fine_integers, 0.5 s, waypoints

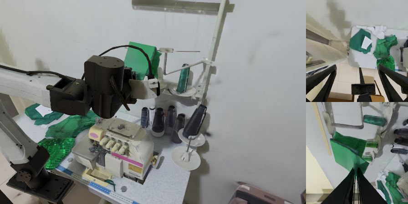R 234 -487 461, 100 4 -3, -3 -13 -99, 8. L 273 261 416, 49 1 -87, -1 -100 -2, 98. Camera -202 -670 678, 80 21 -56, 28 -96 4
23383,-48678,46090,-13460,11336,-12554,818,27312,26084,41634,-30213,315,-7920,9820

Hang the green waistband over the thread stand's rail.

23580,-48611,45981,-13563,11339,-12707,0,27303,26078,41645,-30215,313,-7923,9820
